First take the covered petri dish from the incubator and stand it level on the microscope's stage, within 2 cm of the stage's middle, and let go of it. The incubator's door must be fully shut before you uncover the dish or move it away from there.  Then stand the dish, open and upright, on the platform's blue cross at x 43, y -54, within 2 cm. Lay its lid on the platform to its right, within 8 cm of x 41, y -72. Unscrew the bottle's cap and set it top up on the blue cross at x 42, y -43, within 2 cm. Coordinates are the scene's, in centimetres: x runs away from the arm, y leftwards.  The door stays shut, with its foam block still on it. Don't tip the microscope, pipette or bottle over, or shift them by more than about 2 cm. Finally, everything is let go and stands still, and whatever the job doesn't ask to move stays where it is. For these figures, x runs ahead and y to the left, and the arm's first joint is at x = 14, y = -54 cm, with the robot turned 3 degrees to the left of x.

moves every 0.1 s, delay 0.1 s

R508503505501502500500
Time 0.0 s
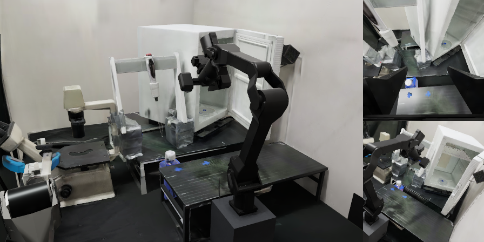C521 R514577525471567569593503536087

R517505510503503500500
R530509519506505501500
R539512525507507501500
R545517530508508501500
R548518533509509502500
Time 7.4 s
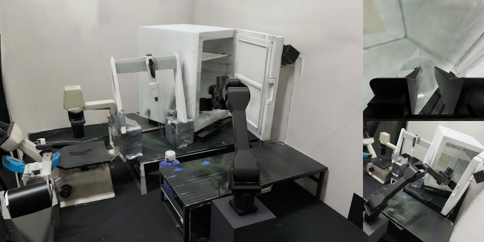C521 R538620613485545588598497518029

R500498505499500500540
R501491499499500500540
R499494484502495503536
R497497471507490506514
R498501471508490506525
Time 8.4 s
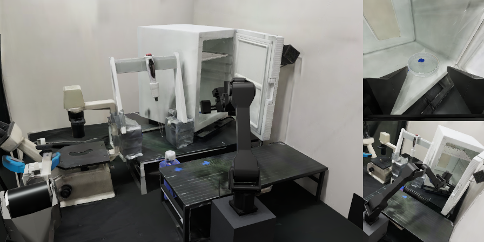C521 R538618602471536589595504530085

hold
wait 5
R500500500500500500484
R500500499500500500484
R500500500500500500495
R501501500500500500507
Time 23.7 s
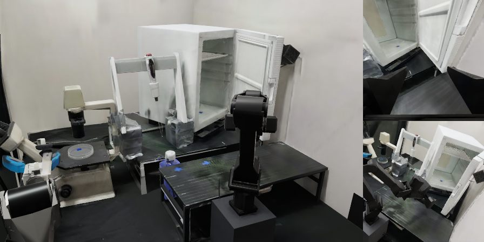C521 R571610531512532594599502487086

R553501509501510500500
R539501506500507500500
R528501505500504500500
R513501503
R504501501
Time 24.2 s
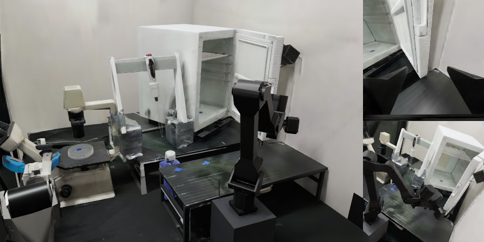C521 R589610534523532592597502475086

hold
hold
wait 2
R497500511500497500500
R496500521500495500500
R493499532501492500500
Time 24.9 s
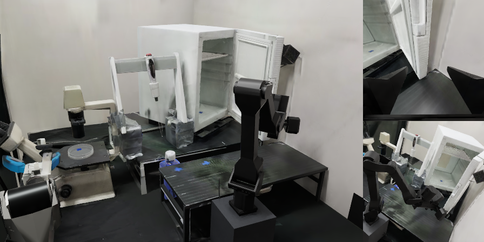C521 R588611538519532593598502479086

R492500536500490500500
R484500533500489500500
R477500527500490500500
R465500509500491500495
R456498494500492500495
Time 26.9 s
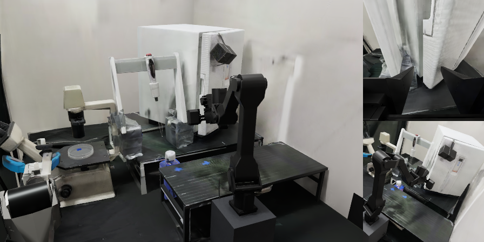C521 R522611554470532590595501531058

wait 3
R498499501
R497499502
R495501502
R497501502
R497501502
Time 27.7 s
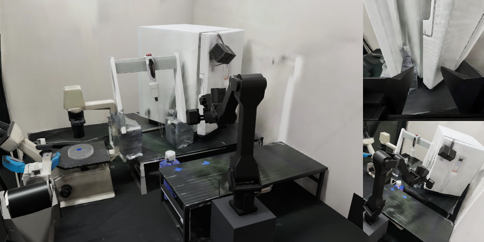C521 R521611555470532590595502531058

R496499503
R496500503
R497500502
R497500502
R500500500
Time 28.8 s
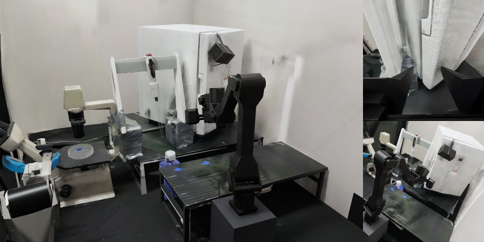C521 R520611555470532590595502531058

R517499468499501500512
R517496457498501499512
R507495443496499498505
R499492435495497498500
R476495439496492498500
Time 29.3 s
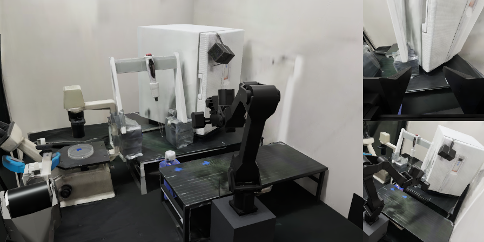C521 R525607531469536588595502532068

R457498447497488498500
R442500459498484499500
R438502467498483499500
R436503470499483499500
R435505468499484500500
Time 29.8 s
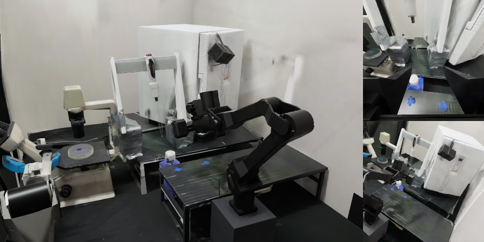C521 R498608510448541575582500557068

R438506468499487500500
R439506467500488500500
R439507466500488500518
R440508467500489500518
R439510470500491500508
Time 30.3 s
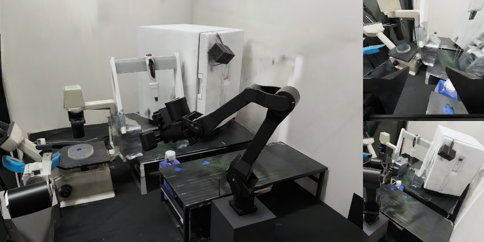C521 R467611493433541562568500574088

R439512475500492500500
R439515487500495500500
R440519497500497501500
R444522512501500501500
R448524522501503501500
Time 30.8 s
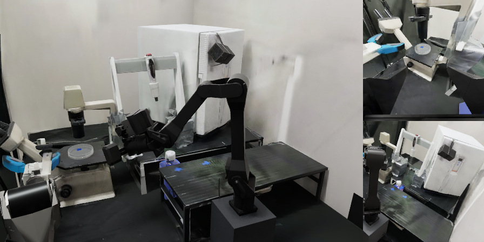C521 R440619488428541556561499579086

R452520529501504500500
R455517530501504500500
R459509529501504500500
R462506527501504500500
R471503522500503499500
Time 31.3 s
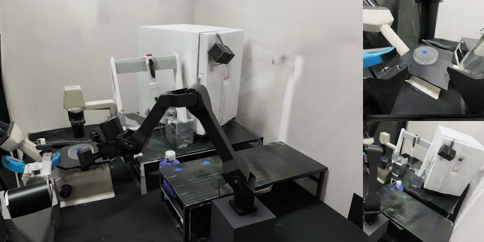C521 R417628501432540561566498575086

R479503517500503499500
R490502509
R497502504
hold
hold
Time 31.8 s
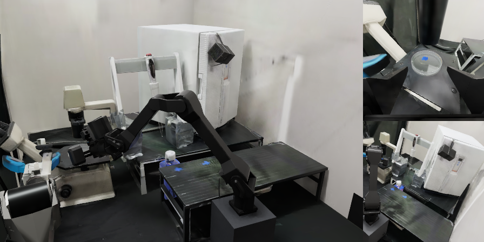C521 R410630507434540564569497573086

hold
R500500500500500500484
R500500500500500500484
R500500500500500500494
R499499500501500500507
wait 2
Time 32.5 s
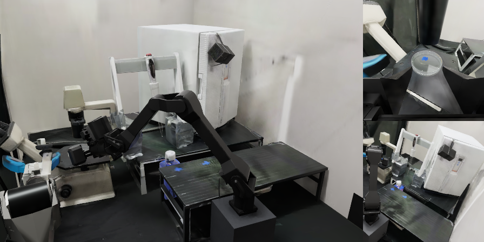C521 R410630507434540564569497573069

hold
hold
hold
R500500500500500500518
R501501499499500500518
R501501500499500500508
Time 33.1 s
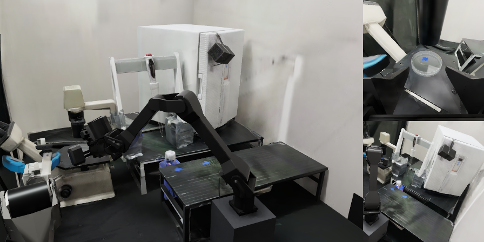C521 R410630507434540564569497573088

R501501500
R500500499
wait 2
R495506505
R491513508
R490515510
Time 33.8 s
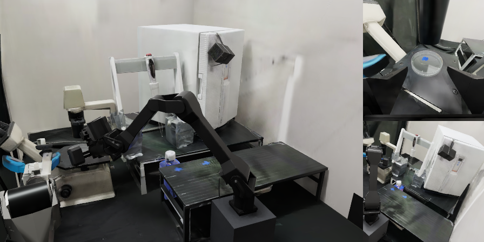C521 R409631508434540564569497572086

R491512510
R492508509
R493504507
R496505505
R498507501
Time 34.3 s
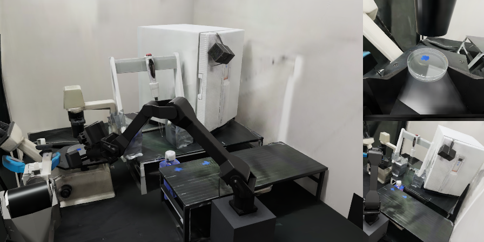C521 R405636512434540564569498572086

R500508501
R500509500
R500507500
R501506501
R502506500
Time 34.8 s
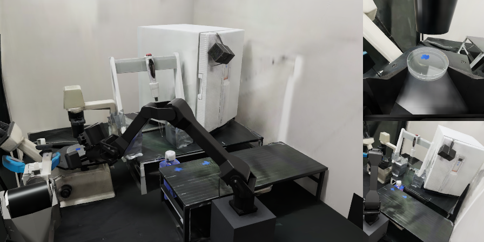C521 R404637512434539564569498572086

R502506501
R502506501
R501505500
R501505500
R502506500
R501506500
R501506500500500499482
R501506500500500499482
R502506500500500499486
R502505500500500499488
R502506501499501498488
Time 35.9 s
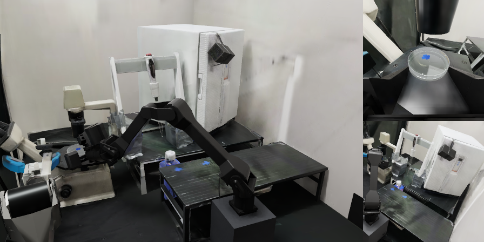C521 R404637512433538564569498573081

R502506500499500498488
R501500501
R502498500
R502494500
R501491501
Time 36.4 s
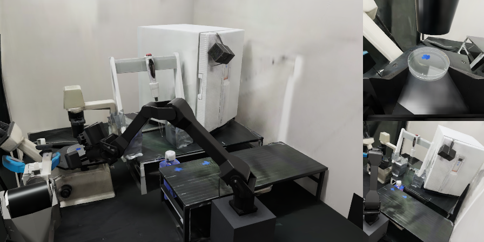C521 R405637512434540564569498573081

R500493500
R500496500
hold
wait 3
R508498493
R516495487500499500490
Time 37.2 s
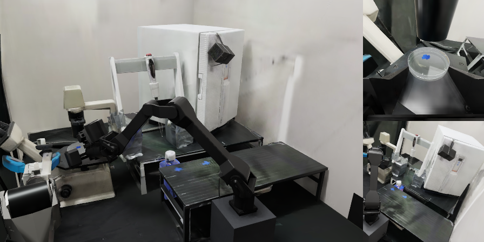C521 R406634512434541564569497573081

R527492477500498501490
R534490471499497501490
R541490466499496500490
R544487466499496500490
R549485465499495500490
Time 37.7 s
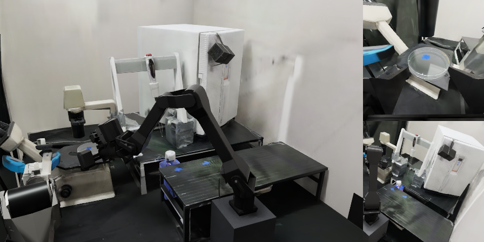C521 R421629499432540561566498575081

R552483466499495499490
R558483474498497499490
R562485480498498498490
R566490495498501498490
R567495507498504497490
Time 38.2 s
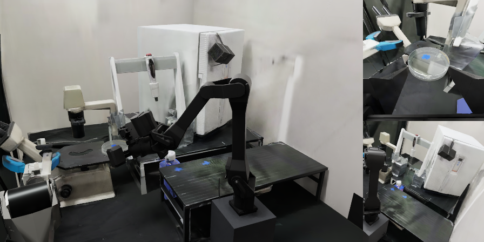C521 R449619486429542556562499579081

R567498519498507497490
R565500524498507498490
R564502525498508498490
R563504523497508498490
R563508519496510497490
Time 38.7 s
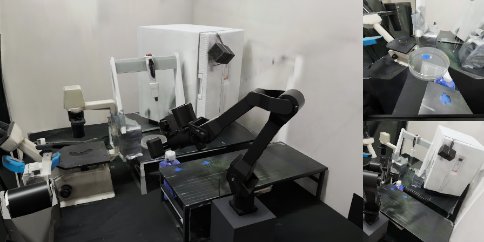C521 R482618496438547563571501570081

R563511515496510497490
R562515510495510496490
R561518507495511496490
R555518503495511496490
R550518502495510497490
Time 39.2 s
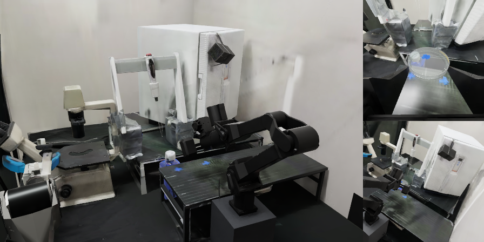C521 R516625502455556569585502553081

R537514501496508498490
R526510500497505498490
R513505500498503499490
R505501500
hold
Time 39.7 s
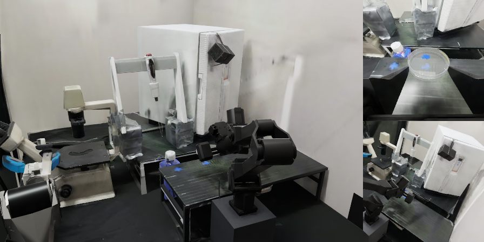C521 R527629503462560570589502546081

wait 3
R500507501499500500490
R499514502498500499490
R499519501497500498504
R500519501497500498500
R500517501497500499506
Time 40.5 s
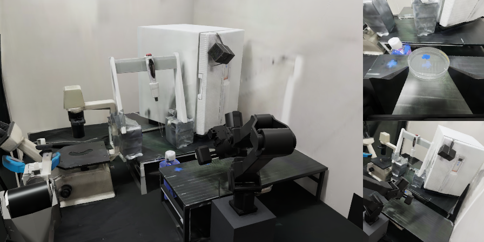C521 R527634503463563568589502546081

R499513501
R500511500
R500511499
R500511499500499499507
R500511498
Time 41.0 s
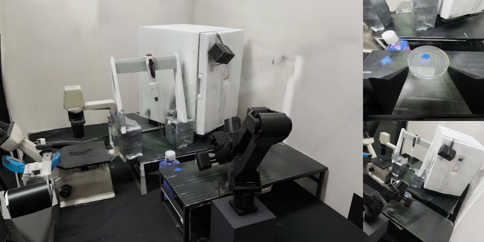C521 R527640503463564568589503546082

R500507499499500500514
R500503499499500500505
R500502499
hold
hold
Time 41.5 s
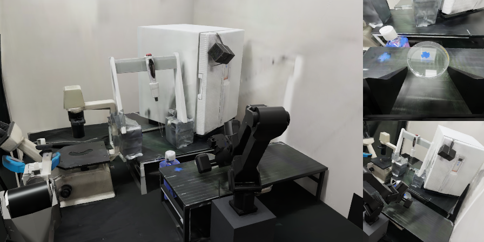C521 R527642503463564567588503546087

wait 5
R499499501
R499499502
R499500502
R499500503
R498499504
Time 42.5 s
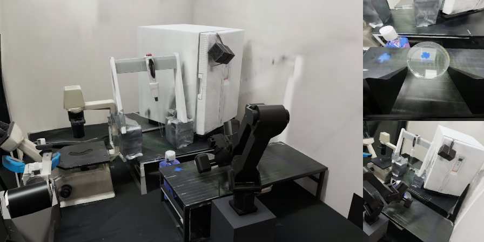C521 R527642503463565567588502547087

R499499503
R499499501500501500491
R500499501501500500491
R500500501501500500494
R500500500500500500495
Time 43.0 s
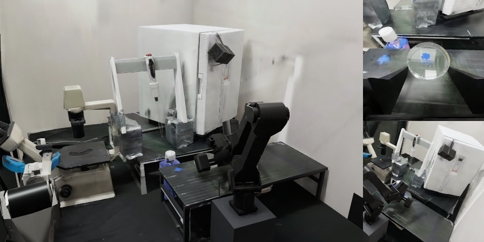C521 R526642504463564567589502546083

R500500500500500500495
R501500500500501500495
R500492501500500500505
R500485500
R500482500
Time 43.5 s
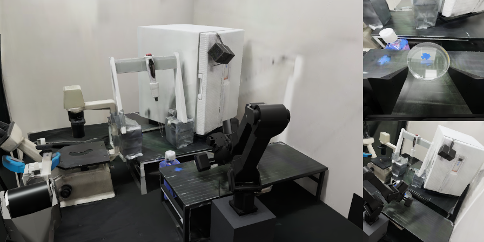C521 R526639504463564567588502547083

R500482500
R500488500
R500496500
hold
hold
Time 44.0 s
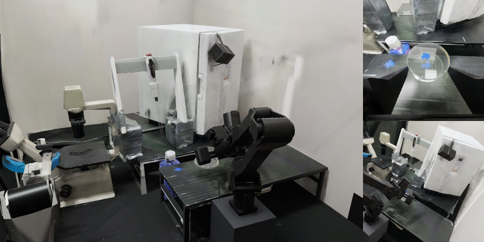C521 R526635504463564567588502547083

hold
hold
R511500503499505500500
R523499507499510500500
R540497511499517500500
R551498512499522500500
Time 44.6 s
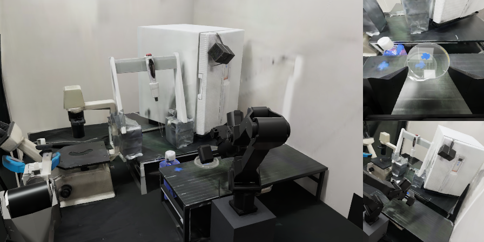C521 R532635506470565570593503538083

R557500511498525499500
R559502508497525499500
R556505504497523500500
R551507502497521500500
R531513501498513500500
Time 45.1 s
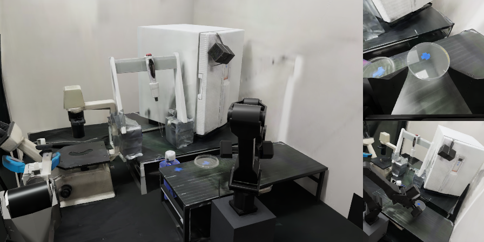C521 R561636510501569573600503495083

R516517501499506500500
R504516500
R501511501
R500505500500500500514
hold
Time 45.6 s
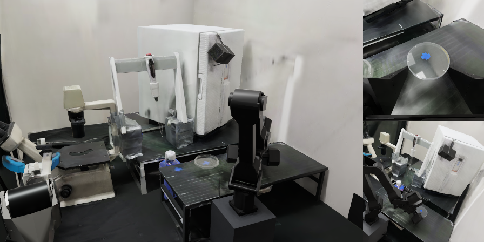C521 R565642511506569572599502489084

hold
hold
hold
hold
R499501498497500500500
R499501496494500500500
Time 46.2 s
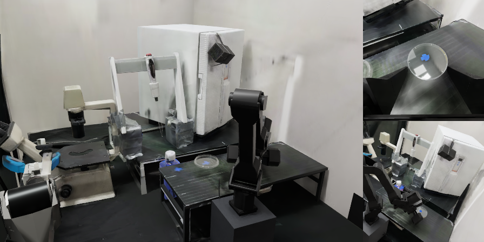C521 R565642511506570571599503489086

R499498493494500501500
R499497489494500501500
R500497493497500500500
R499498499
hold
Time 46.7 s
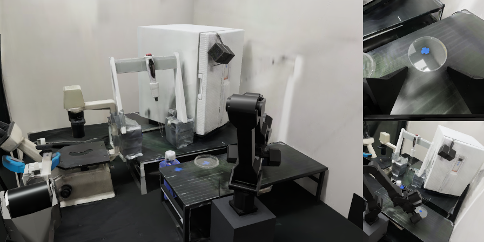C521 R565642507505576565599503489086

hold
hold
R499488501
R498477501
R482470505498502500500
R466470509496503501500
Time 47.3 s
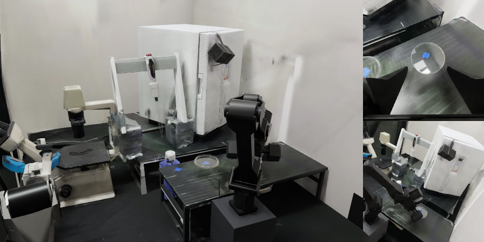C521 R563636508505576565599502490086

R450471513495504501500
R442473515494504501500
R434480513492505501500
R433487510490506502500
R430498505489505503489
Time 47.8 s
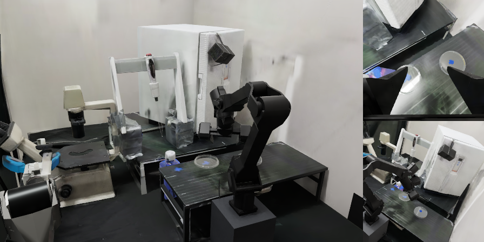C521 R534623514511584553598499481086

R430505502489505503489
R431510499488505503491
R432508500488506503500
R441508499489505503492
R450507499491504502500
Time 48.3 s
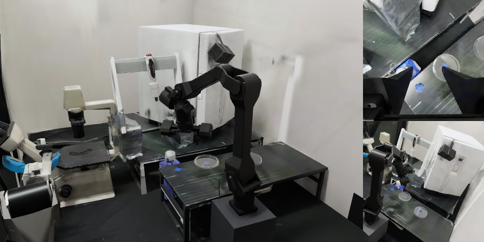C521 R500627515512593535596498472066

R465505500494503501495
R475503500495502501500
R487502500
R496501500
hold
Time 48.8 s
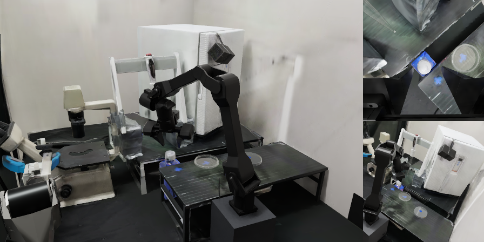C521 R490628515512595528595497470061

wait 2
R498509501
R496518502
R496522502
R497521502
R498517501
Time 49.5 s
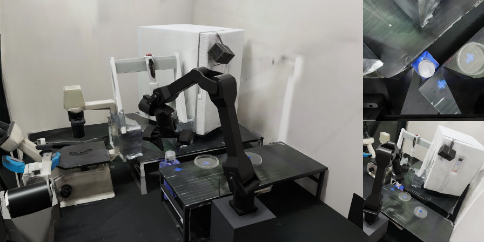C521 R489636516512595528595497470061

R500515500
R500509499500500500495
R500503500500500500495
R499499500500500500490
R499500500500500500490
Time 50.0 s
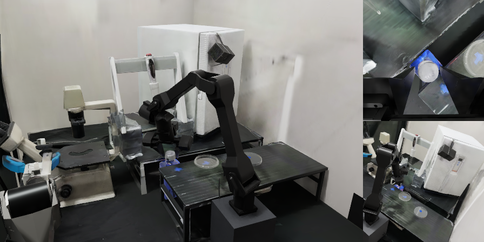C521 R489640516512595528595497470051

R500500501501500500490
R500500500500500500490
R500500500500500500490
R500500500500500500490
R500500500500500501490
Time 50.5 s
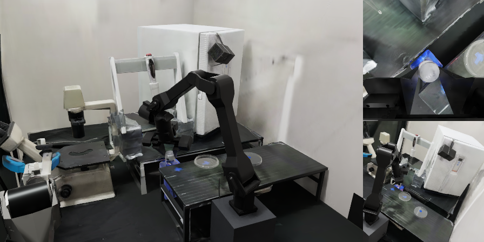C521 R488640516512595528595497470037

R500500500500500501495
R500499500500500500495
R500500499500494500495
R499500500500488500505
R499500500500479500500
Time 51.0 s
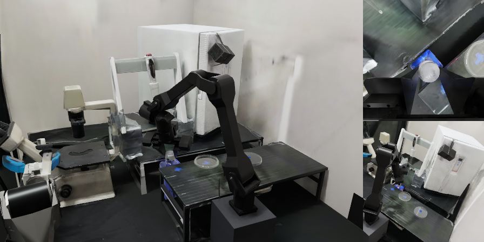C521 R488640516509595529597498477036

R499500499500473500500
R499500499500467500500
R499500500500464500500
R499500500500462500500
R499500500500462500500
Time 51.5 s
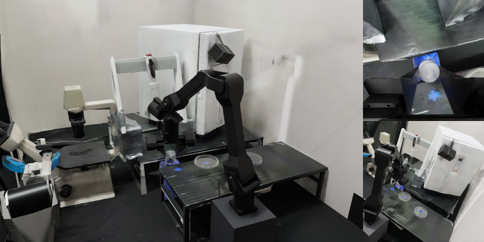C521 R488640515493596529597499526036

R499500499500462500500
R499500499500462500500
R499500499500463500500
R498499499500464500500
R498500498500471500500
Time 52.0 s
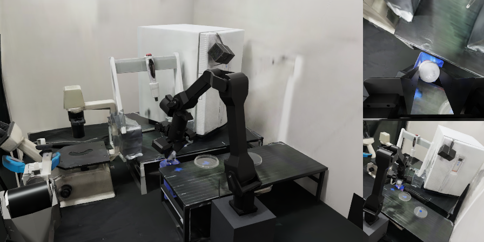C521 R489639515475596515556502583036

R499500499500478500500
R499494499500488500500
R500488499500496500500
R499491499
R500496501
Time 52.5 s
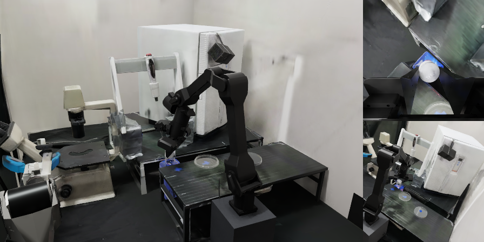C521 R489637514472596509539503592036

R500500500
hold
R500490499
R500479499500501501500
R508483486500511501500
R516492474500521500500
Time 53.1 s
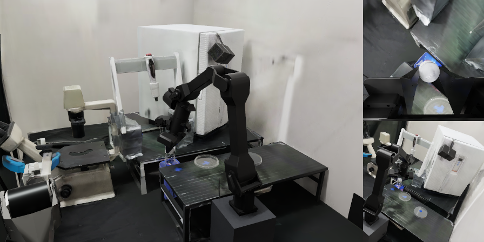C521 R489632513472595509541503591036

R520501466499526500500
R521503467500527500500
R515514476500519500500
R510523485500512500500
R505525494501505500500
